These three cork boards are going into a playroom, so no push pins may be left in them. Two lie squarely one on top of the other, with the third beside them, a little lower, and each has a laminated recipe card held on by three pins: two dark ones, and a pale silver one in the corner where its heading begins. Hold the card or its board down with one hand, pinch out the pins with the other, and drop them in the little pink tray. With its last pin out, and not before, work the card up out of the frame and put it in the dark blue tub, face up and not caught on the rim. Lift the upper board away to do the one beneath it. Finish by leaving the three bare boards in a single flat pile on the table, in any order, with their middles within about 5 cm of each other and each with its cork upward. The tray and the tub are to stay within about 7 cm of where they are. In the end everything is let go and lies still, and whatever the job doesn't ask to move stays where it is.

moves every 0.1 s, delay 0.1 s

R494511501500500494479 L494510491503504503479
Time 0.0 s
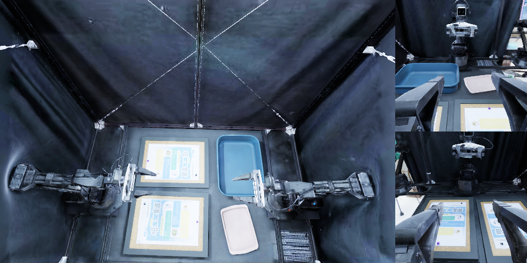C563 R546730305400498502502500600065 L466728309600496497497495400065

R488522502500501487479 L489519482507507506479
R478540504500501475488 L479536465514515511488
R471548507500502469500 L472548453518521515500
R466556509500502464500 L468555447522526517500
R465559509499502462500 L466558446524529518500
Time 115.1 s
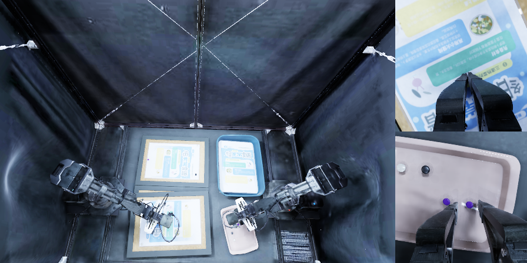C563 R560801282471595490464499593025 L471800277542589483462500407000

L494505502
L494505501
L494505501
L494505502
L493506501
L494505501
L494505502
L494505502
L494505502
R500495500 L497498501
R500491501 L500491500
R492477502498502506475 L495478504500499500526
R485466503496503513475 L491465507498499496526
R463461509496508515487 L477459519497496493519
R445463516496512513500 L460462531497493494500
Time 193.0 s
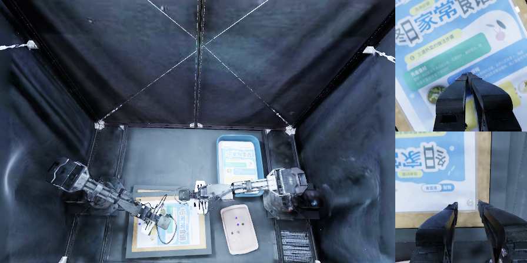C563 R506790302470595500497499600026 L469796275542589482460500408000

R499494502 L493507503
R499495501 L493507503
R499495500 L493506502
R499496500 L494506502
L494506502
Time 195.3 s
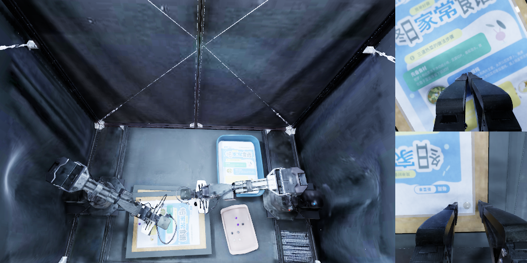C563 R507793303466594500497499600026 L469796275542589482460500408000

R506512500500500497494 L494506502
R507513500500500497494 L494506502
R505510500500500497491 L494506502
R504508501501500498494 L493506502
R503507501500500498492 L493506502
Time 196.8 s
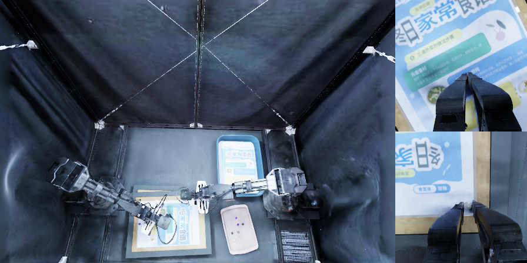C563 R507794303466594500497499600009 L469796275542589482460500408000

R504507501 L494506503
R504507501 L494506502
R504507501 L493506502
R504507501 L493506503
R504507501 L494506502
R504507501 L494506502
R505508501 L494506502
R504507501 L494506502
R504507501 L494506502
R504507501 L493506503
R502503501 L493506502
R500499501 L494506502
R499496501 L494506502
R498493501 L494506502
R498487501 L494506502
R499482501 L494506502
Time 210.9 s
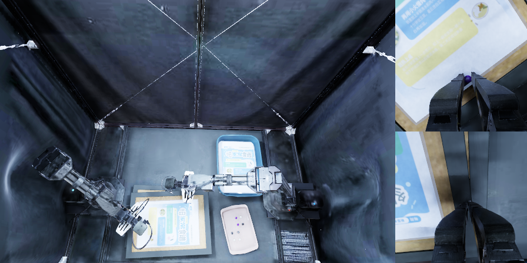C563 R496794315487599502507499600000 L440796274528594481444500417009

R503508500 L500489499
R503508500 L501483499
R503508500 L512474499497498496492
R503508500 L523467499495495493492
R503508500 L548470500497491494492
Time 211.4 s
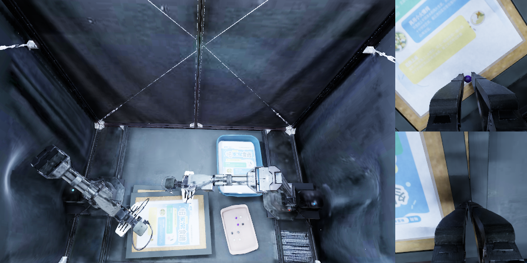C563 R496794315487599502507499600000 L442790273529594480445500417009

R503508500 L567477502499487498492
R503508500 L580488503501486501492
R503508500 L583495503501487503492
R503508500 L584499502501490501492
R503508500 L584499502500491500492
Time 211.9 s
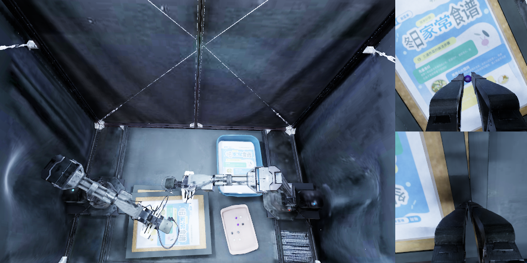C563 R496794315487599502507499600000 L472783272534593485460500408009

R503509500 L584499502500492498492
R503508500 L584497503499493496492
R503508500 L585496502499494494492
R503508500 L585495503498494493492
R503508500 L585494503498495492492
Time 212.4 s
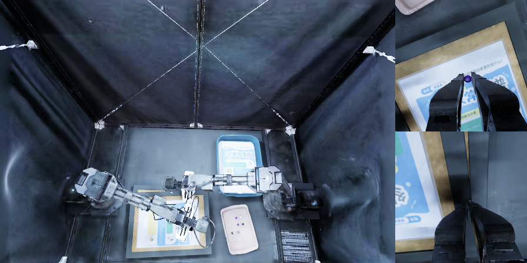C563 R496794315487599502507499600000 L509784271538592488471500404009

R503508500 L585493504498496491492
R503508500 L582495504498496490492
R503508500 L579498504497497489492
R503508500 L562509504498498492492
R503508500 L549518506499498495492
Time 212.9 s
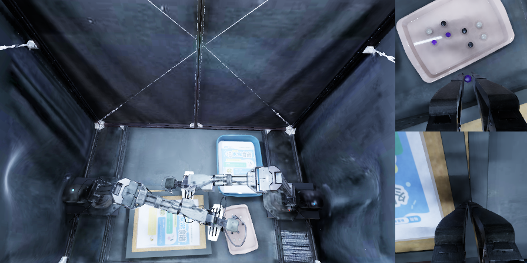C563 R496794315487599502507499600000 L544787271549587488476500403009

R504508500 L532522505
R503508500 L523520504500499499492
R503509500 L514510504
R503508500 L508503504
R503508500 L505496505
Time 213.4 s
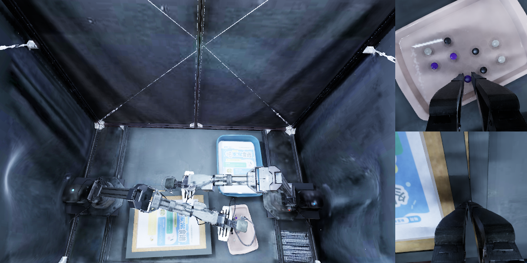C563 R496794315487599502507499600000 L554802270548587489477500403009

R503508500 L506491505500500497492
R503508500 L505490505500500497518
R503508500 L504488505500500497518
R503508500 L505485505500499497513
R503508500 L503486506
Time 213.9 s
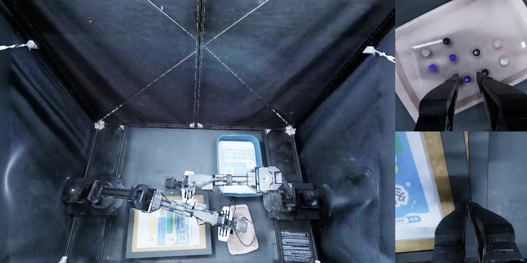C563 R496794315487599502507499600000 L555804270549586488477500403024

R503508500 L503486504
R503508500 L503486505
R503508500 L503486504
R503508500 L502488504
R503508500 L503487502
R503508500 L502490500
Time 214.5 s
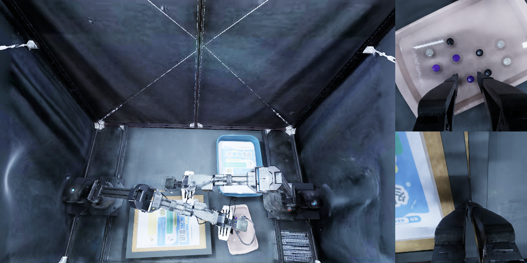C563 R496794315487599502507499600000 L555803271550586489478500403025

R503508501 L501493499
R503508500 L500496500
R503508500 L500498500
R503508501
R503508500
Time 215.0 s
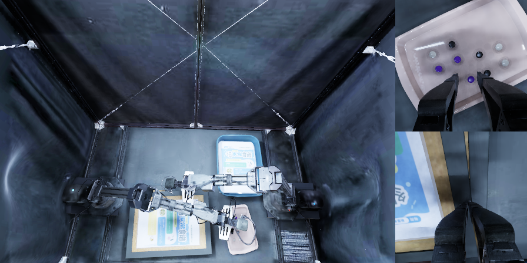C563 R496794315487599502507499600000 L556800272551586489478500403025

R503508500
R503508500
R503508500
R503508500
R503508500
R503508500 L500495500
R503508500 L499492500
R503508501 L495479499499498500539
R503508500 L491468498498496499539
R503508500 L474458493498492499526
R503508500 L459454489499490500508
R503508500 L442467481500492504500
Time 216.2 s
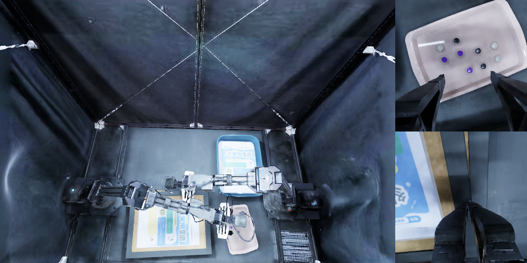C563 R496794315487599502507499600000 L550789273552585491487497401063

R503508500 L430484476501494507500
R503508500 L424499477503495508500
R503508500 L422505479504496508500
R503508500 L423507481504498507500
R503509500 L422508481504499506500
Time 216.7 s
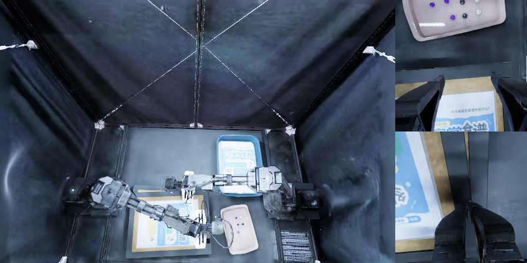C563 R496794315487599502507499600000 L521781265545589497500497400063

R503508500 L424508481504500505500
R503508500 L425510482504501504500
R504508500 L432518484505502504500
R503508500 L441526487506502505500
R503509500 L457535492507500506500
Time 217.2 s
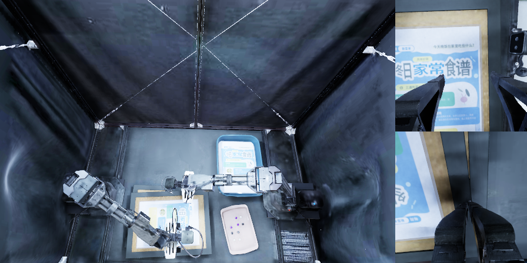C563 R496794315487599502507499600000 L489782258541591501503499400063

R503508500 L468538495507500506500
R503508500 L482529498506500505500
R503508500 L490523500505501504500
R504508500 L494519501505501504500
R504508500 L495518502504502504500
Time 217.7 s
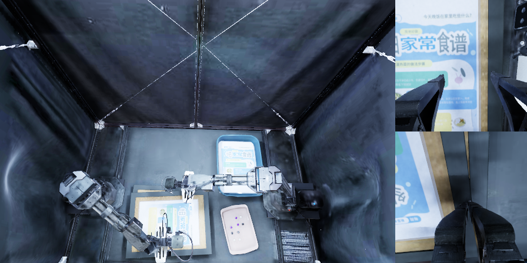C563 R496794315487599502507499600000 L480787255538592504505503400063

R503508500 L495517501504502504500
R503508500 L495517501504501503500
R503508500 L496513501503501502500
R503509500 L497508500
R503508500 L499504500
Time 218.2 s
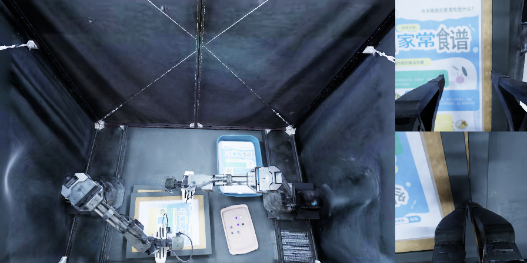C563 R496794315487599502507499600000 L479791256536593507503506400063

R503508500
R503508500
R503508500
R503508500
R503508500 L500506503
R503508500 L499513506
R503508500 L500513505
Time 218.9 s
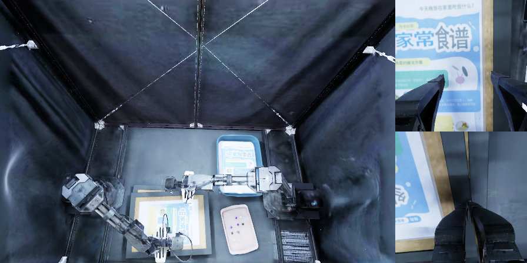C563 R496794315487599502507499600000 L479793256536593507503506400063

R503508500 L501511504
R503508500 L502508504
R503508500 L502507503
R503508500 L502505504
R503508500 L501504504
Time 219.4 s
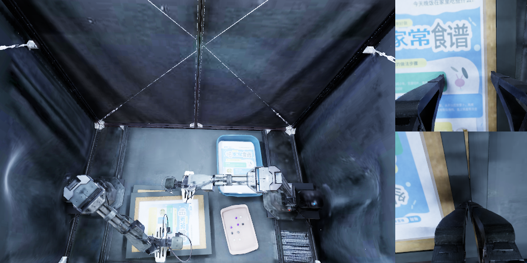C563 R496794315487599502507499600000 L479797256537593506502506400063

R503508500 L500505506
R503508500 L500504505
R504508500 L500504505
R504508500 L500504505
R503508500 L501504505
R503508500 L500504505
R503508500 L500504505
R503508500 L500504505
R503508500 L500504505
R503508501 L500504505
R503508500 L500504505
R503508500 L500504505
R503508500 L500504505
R503509500 L500503509
R504510500 L499503512
R504510500 L500502515
R504511500 L500502518
R505512500 L500502520
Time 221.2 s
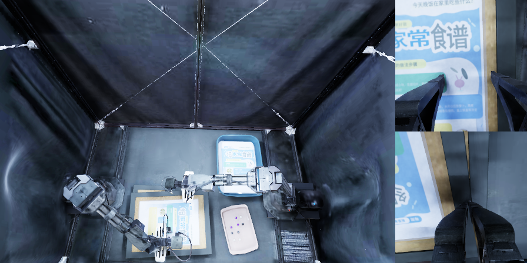C563 R496794315487599502507499600000 L479797256538593505501505400063

R504511500 L500501521
R505511499 L500502521501498502500
R505511498 L500502520
R505511497 L499502520501497502500
R505511496 L499503519501497501500
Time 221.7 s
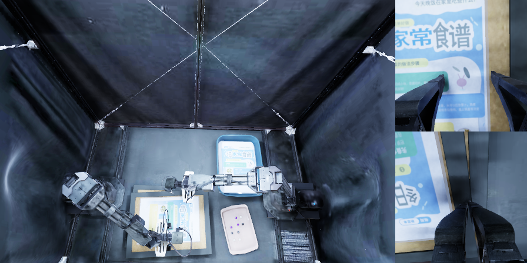C563 R496794315487599502507499600000 L479797261537593505501505400064

R505511496 L499502516
R505511495 L499501514
R505511496500500497500 L500500512
R505511496500500497500 L500500511
R505511497 L499499511
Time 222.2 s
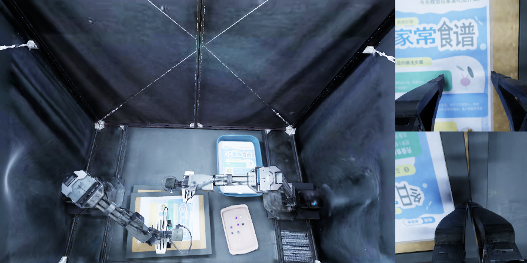C563 R496794315486599502507499600000 L479797263537593505502505400064

R505511497500500497500 L500498511
R505511497 L500497511
R505511497500500497500 L500496511
R505511497 L500494512
R505511496499499497500 L500492513
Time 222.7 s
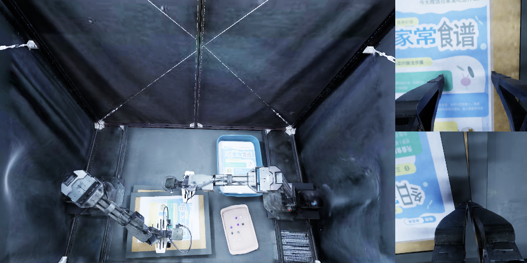C563 R496794315486599502508499600000 L479797264537593505501505400064

R505511496500499497500 L501490512
R505511495499499497500 L502489512
R505511495499499497500 L503488513
R505511495499499497500 L504485512
R505511494500499497500 L504484513
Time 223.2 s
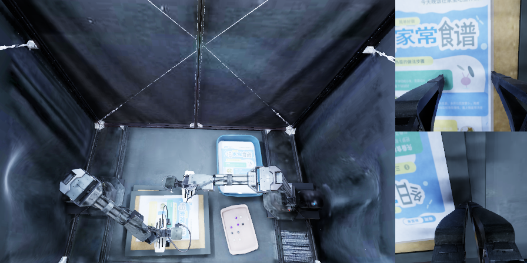C563 R496794316486599502508499600000 L477795265536593506501506400065

R505511494500499497500 L505482514
R505511494499498497500 L506479515
R506512494499498496500 L507475516500497499500
R506511494499499497500 L507470518500497499500
R505511495499499497500 L507467520500497499500
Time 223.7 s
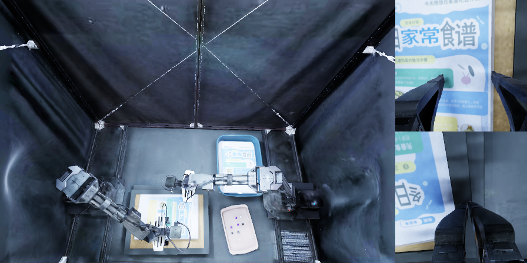C563 R496794316486599503508499600000 L477789266535593506499506400065

R505511495500498497500 L506463524502496499500
R505511496499499497500 L507461527504496499500
R505511496499499496500 L507460528512496499500
R505511497500498497500 L506461529518496499500
R505511496500498497500 L506463528527497499500
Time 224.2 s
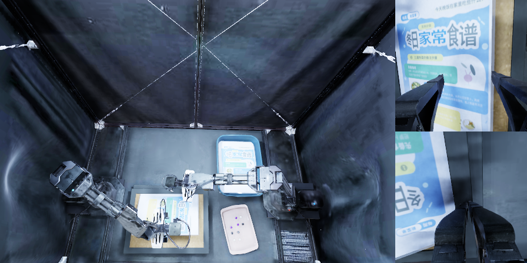C563 R496794317486599503509499600000 L477776271535593512500513401065

R504511496499498497500 L506464525532497499500
R504511496499498497500 L506467525538497500500
R504511497499498497500 L505469525540496500500
R504510497500498497500 L505472524541496500500
R504510497500499497500 L504475524540496500500
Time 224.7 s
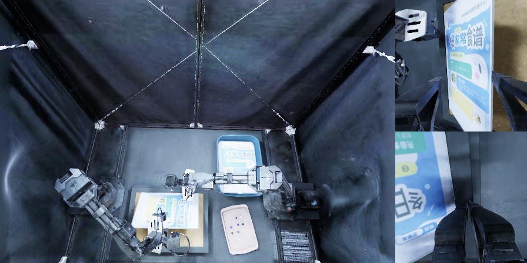C563 R496794318486599502508499600000 L477763276536576554499558419065

R504511496499498497500 L504480523537496500500
R503510495499499497500 L504483523533495500500
R503510493499498497500 L504491524523495500500
R503510492499498497500 L504498525514494500500
R501499494499498497500 L504504528505494500500
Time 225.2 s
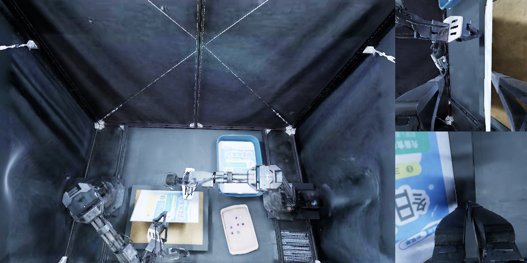C563 R496794319486599503509498600000 L477757279538545581499588452064

R498486496499498498500 L503508531500494500500
R507477489499497500526 L502507525497495499460
R512467484500496504526 L500503510495498498460
R527461469500493506519 L499501501492499497460
R541463457500490505500 L499501500489499497467
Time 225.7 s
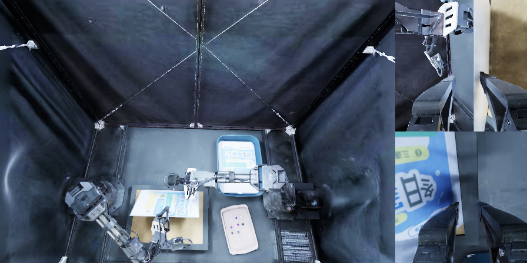C563 R501789317489599502507499600024 L478762287533545583499588453026

R551472448500487504500 L499501499488499497480
R556481446500486503500 L499501499487498497495
R558487443500484502500 L499501500488497497500
R558490443499483503500 L500501500487497497500
R558489447499482504500 L500501496486498497500
